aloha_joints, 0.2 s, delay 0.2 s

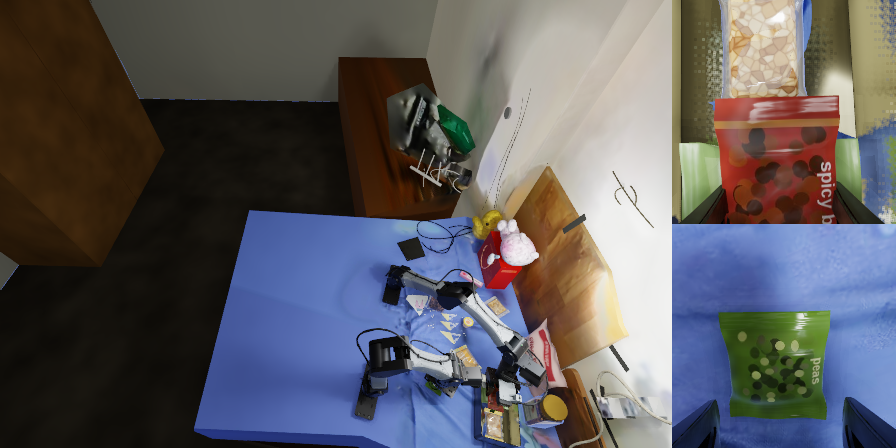R joints 16 86 49 -49 -7 -53, 238 -139 53, 5 15 -99, 93 -36 -1, 61. L joints -32 147 134 -61 24 52, 437 -123 57, 0 -49 -87, -100 -5 2, 49. Camera -34 -550 1382, -19 59 -78, 95 30 0
[-0.556, 2.563, 2.333, -1.056, 0.424, 0.901, 0.49, 0.282, 1.492, 0.863, -0.852, -0.130, -0.920, 0.62]

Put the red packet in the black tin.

[-0.556, 2.563, 2.334, -1.057, 0.424, 0.901, 0.65, 0.296, 1.521, 0.830, -0.787, -0.129, -0.906, 0.76]
